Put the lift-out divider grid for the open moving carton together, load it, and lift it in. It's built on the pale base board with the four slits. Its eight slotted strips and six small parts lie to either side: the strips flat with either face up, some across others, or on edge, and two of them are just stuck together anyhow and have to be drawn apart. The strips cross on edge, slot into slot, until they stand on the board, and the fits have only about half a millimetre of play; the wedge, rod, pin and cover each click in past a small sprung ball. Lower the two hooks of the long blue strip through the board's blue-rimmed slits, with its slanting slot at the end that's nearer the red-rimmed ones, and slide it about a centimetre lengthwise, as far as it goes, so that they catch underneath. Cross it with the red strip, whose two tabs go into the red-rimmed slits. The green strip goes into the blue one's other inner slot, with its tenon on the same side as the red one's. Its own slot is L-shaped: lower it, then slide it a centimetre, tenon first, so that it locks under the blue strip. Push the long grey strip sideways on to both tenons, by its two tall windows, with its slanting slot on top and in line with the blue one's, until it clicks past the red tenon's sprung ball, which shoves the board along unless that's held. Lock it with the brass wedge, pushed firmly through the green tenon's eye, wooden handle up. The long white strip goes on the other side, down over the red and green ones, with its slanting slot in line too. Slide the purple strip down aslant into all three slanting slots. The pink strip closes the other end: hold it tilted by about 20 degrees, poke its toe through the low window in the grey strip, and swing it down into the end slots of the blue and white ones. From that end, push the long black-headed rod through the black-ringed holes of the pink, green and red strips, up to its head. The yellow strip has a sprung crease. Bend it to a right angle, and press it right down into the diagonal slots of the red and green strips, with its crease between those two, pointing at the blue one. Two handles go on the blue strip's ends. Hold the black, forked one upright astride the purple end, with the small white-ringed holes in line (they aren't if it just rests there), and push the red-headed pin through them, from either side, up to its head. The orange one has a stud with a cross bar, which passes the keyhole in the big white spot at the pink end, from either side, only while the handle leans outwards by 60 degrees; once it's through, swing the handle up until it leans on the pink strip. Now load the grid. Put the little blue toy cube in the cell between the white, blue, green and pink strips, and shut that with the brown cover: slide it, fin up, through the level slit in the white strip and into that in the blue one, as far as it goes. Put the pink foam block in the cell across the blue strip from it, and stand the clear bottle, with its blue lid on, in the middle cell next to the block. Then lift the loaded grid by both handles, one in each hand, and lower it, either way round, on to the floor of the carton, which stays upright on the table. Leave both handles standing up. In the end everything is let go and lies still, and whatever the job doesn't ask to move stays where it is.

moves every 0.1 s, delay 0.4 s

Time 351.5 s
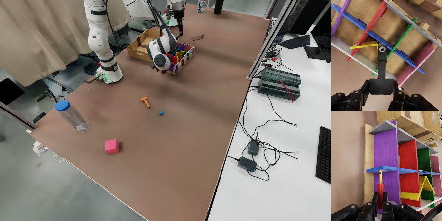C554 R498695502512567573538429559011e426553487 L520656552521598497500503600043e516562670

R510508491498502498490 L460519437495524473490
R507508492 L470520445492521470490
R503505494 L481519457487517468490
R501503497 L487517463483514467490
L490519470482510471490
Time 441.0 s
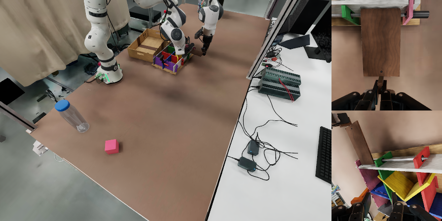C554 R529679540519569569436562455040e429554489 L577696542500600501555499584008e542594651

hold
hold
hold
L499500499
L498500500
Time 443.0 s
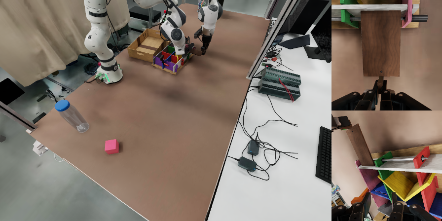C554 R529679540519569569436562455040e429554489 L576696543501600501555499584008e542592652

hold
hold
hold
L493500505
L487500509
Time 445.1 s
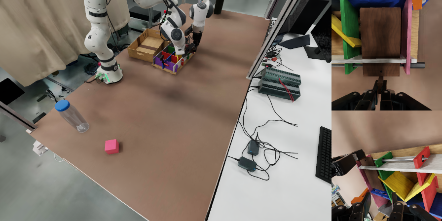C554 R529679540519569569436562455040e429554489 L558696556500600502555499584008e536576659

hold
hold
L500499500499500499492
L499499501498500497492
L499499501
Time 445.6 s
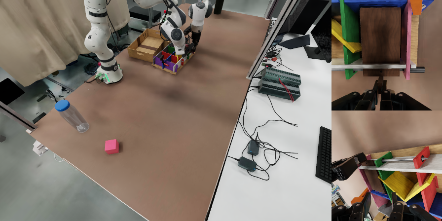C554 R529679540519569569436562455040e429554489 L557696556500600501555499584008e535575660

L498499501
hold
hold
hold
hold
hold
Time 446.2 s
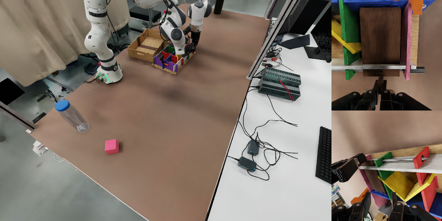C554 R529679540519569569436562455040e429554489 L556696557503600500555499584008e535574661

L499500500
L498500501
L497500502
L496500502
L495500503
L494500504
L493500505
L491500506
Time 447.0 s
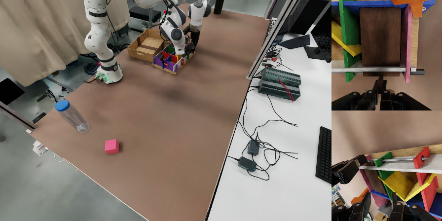C554 R529679540519569569436562455040e429554489 L555696557503600500555499584008e534573661

L492500505
L493501505
L496501503
L498500501
hold
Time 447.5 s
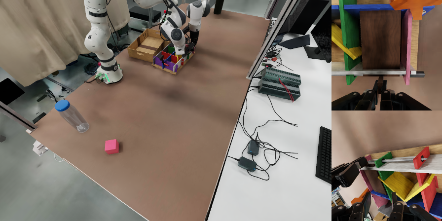C554 R529679540519569569436562455040e429554489 L554696558503600499555499584008e533572662

hold
R488499476496503504540 L499500501501500501520
R476497452491506508540 L499500501501500501520
R468496429489508511540 L499483501501500501519
R463493417488509512536 L498465500501500501511
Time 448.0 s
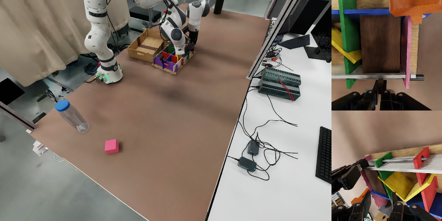C554 R529679540519569569436562455040e428554489 L553696559503600500555499584008e533571663

R465491412489508511527 L498466500
R467491411490507510519 L497474501
R469493413491506509510 L497486501
R470495414492506509500 L497497501
R469496416493506508500 L497502501501500503500
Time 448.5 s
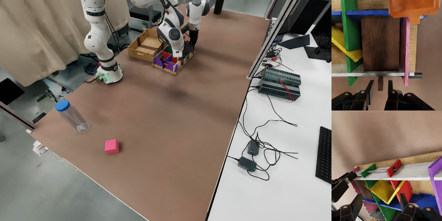C554 R524679520518577561428553455072e423551487 L553692559504600499555498584028e533570663

R468497416493505508500 L497502501501500503500
R465497418493505508500 L497502500
R463497419493505507500 L499501499
R460496421493505507500 L500501498
R458496422494504507500 L501501497
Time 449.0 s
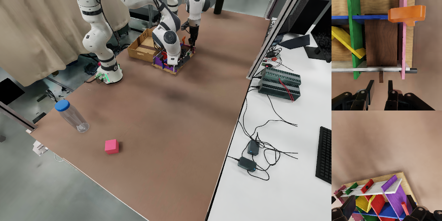C554 R515677485516584552421543456087e415548481 L553687559504600500555498584028e531567666

R455496423494504506500 L501501497
R453496424494503506500 L500501497
R450496426494503505500 L500501497
R448496427494502505500 L500500497
R445496429494502505500 L501500497
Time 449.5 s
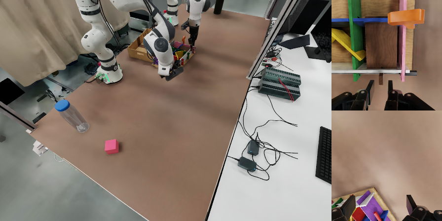C554 R502676454514589544416534459087e410547476 L552687560503600500555499584028e532567666

R442496431494502505500 L501500498
R439497434494502505500
R437497435493502506500
R435497437493503506500
R434497438493503506500
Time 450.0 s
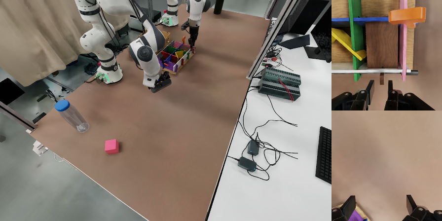C554 R481676422512592537411527463087e406547472 L552687559502600500555499584028e532568665

R435497437493503506500
R436498436493503506500
R440500431492503506500
R444503426492503507500
R448507421492504507500
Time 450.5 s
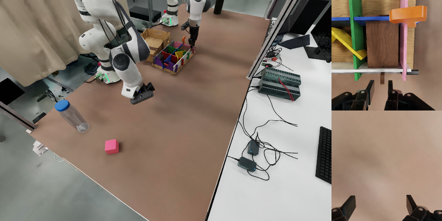C554 R457675398510595528408520467087e402547468 L552687559502600500555499584028e532568665

R450510416492504508500
R452514413491504508500
R453516411490505509500
R455520410488506509500
R456523411487507508500
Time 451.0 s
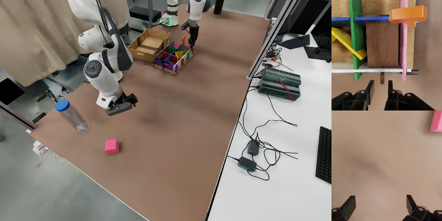C554 R436673374510598519405515473087e401549461 L552687559502600500555499584028e532568665

R465535425489506507500
R474546439492505505500
R486540459495503504500
R495528473497501502500
R501515482
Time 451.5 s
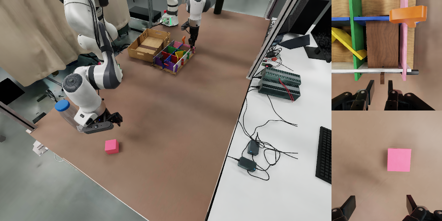C554 R420677347504600506402505480087e407556450 L552687559502600500555499584028e532568665

R504505487
R503502489
R502502490
R501503492
R500504495
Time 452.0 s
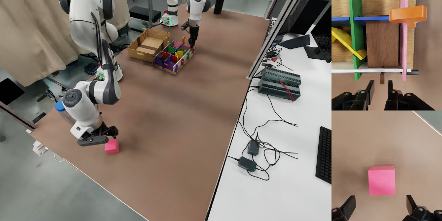C554 R415687337500600502401500484087e411563441 L552687559502600500555499584028e532568665

R500504497
R501503499
hold
hold
hold
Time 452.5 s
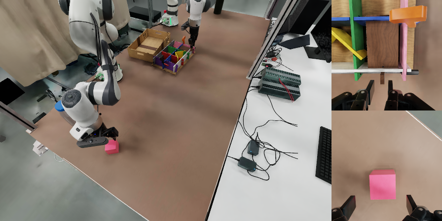C554 R415688335501600500401501484087e411564440 L552687559502600500555499584028e532568665

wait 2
R499516501
R499532502
R498542503
R497545504
R497537503
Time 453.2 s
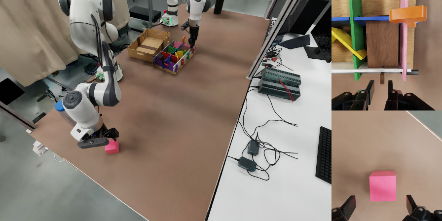C554 R416688334501600500401501483087e412565439 L552687559502600500555499584028e532568665

R498527502
R499517501
R500510500
R500505500
R500502500
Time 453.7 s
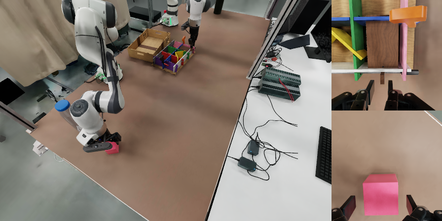C554 R415702335500600501401500484087e414570435 L552687559502600500555499584028e532568665

hold
hold
hold
R501501500500500500460
R500500500500500500460
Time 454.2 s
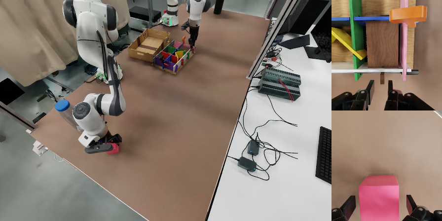C554 R415705335500600500401500484087e414572433 L552687559502600500555499584028e532568665

R500500500500500500460
R500500500500500501460
R500500500500500501460
R500500501500500501460
R500500501500500501460
R500500501500500501460
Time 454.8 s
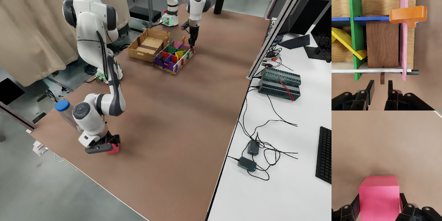C554 R415705335500600500401500484062e414572433 L552687559502600500555499584028e532568665

R500500501500500501460
hold
hold
hold
hold
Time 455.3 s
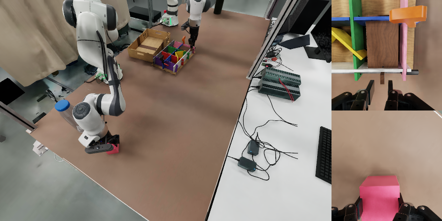C554 R416705335500600500401500483057e414571434 L552687559502600500555499584028e532568666

R499490501 L501492504500497500500
R499479501 L501485507500494500500
R497470520501500501490 L503479517500488501500
R496463540503500500490 L504475525500482502500
R498458574510497500490 L505475536499475503510
R501455600515494501490 L507475544499469504510
R506454618515492501490 L508477552498464504508
R510455626513492500490 L509477557498460504500
R513458632510492499490 L509479561497457504500
R514461634509492498490 L509480562496455504500
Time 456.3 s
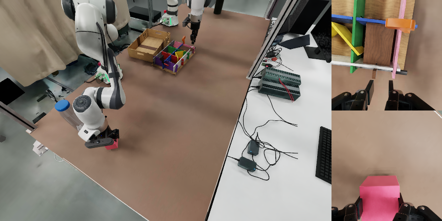C554 R415697346496600505402497479057e411563443 L555679567502600501536499593038e530561673

R514463635506492498490 L509482562496454504500
R514464634505491498490 L509483562495454504500
R523463630503490499490 L509484559495455503500
R531462625501489500490 L509485557495455503500
R543463615499489501490 L509487552495458503500
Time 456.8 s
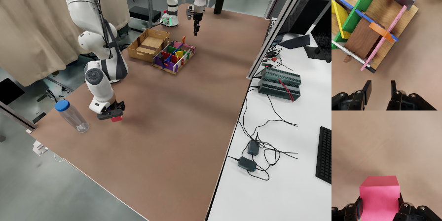C554 R419684387490598518406496467057e396548466 L560671589497600501485499599038e525551689

R551466607497488503490 L508488548495461502500
R553471602495489504490 L507490540496466501500
R554475602495490505490 L506491533496470501500
R548480606494491504490 L505493522496477501500
R541483608494492504490 L504495514496482500500
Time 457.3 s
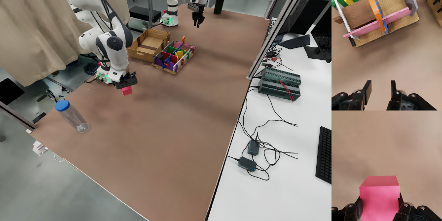C554 R433673430485597518412495453057e374544490 L564666611494600497436498577038e519545706

R530485610494492503490 L503497504496488500500
R522486611494492503490 L503499498496492499500
R515486612494491501490 L503499494497495499500
R512486612494490500490 L503500493497496499500
R520489610496490499490 L503499492497497499500
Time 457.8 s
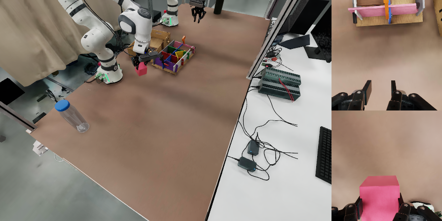C554 R453666465479598506420486442057e366546497 L566664622493600495419498559038e514543716

R530492606497490499490 L503499492497497499500
R547498601500491500490 L503499493498498500500
R562505599502492500490 L501500495
R571512597504493501490 L500501497
R576516595504493501490 L500501497
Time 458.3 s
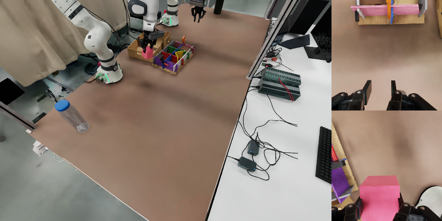C554 R461662507482598493429482432057e366546498 L566664622494600493417499556038e513543718

R579520593505493500490 L500501498
R579523593506492498490
R575525586508493496490
R570527580510493493490
R561526565507496496490
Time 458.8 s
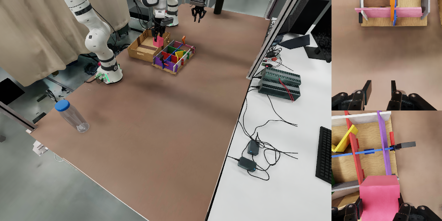C554 R482662543491599491438487423057e390544500 L566663621494599491416500554038e513543717

R554525553504498498490
R542523537
R532523525 L501499498
R520523513
R512522506
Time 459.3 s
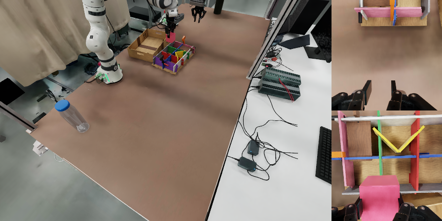C554 R508671574500600500446500416057e424553501 L566664621494599492416500554038e513543717

R508513503
R505506501
R505500500
R505497500
R504497499
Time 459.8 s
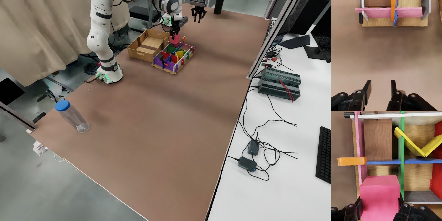C554 R515679580499600501446501416057e436561504 L566664621494599491416500554038e514543717

R504498499
R502499498
R501499498
hold
hold
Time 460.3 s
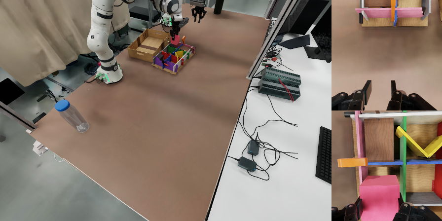C554 R516680581500600502446501416057e437562504 L566664621494599491416500554038e514543717

hold
hold
hold
hold
hold
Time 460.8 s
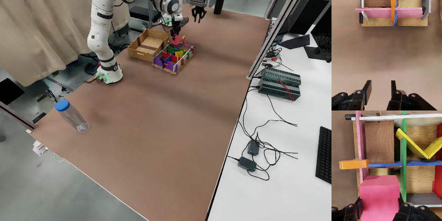C554 R516680581500600501446501416057e437562505 L566664621494599491416500554038e514543717

hold
R500506501
R499512501
R499522501
R500530501
R501537502
R502541503
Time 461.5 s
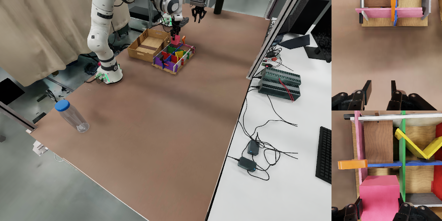C554 R516681580500600500446500416057e438563505 L566664621494599491416500554038e514543717

R501537503
R501531503
R501524503
R501519503
R502511503
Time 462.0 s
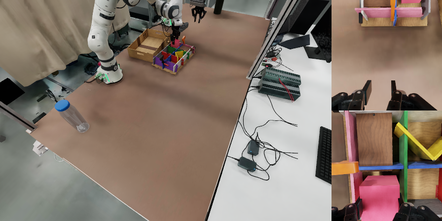C554 R515691580499600499446498416057e441566506 L566664621494599492416499554038e514543717

R502506504
R502502503502500499514
R502500503502500499511
R502500503502500499511
R502500503502500499506
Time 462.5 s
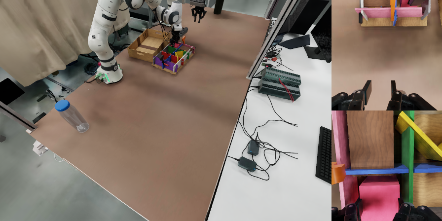C554 R515700580498600499446498416057e445570508 L566664621494599492416499554038e514543717

hold
hold
hold
hold
hold
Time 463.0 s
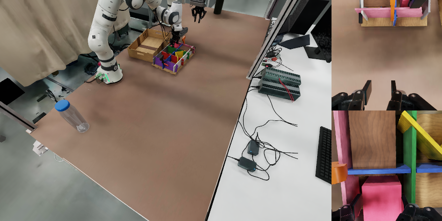C554 R516700580499600500446499416068e445570508 L566664621494599492416499554038e514543717

hold
hold
R499489499
R499477499
R499466499
